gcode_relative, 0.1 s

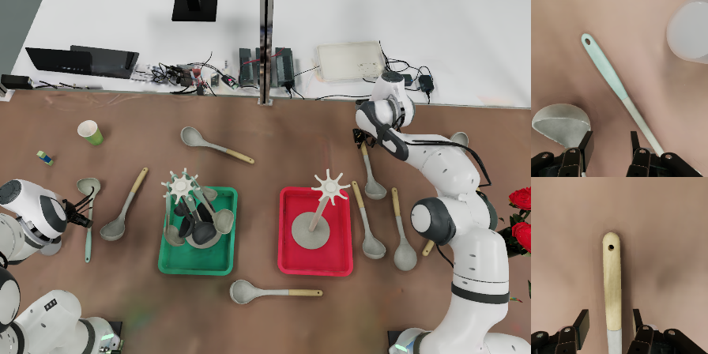R 743 -411 54, -14 -3 -99, 14 -99 1, 50. L 369 608 95, 9 -6 -99, 36 93 -2, 42. Camera 25 -16 1267, 42 0 -91, 4 -100 2

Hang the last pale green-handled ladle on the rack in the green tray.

T1 G91 G1 X0.0 Y0.0 Z0.0 A0.0 B0.0 C0.0 S49.7
T2 G91 G1 X-5.6 Y2.8 Z-6.1 A0.0 B-0.3 C5.2 S42.3
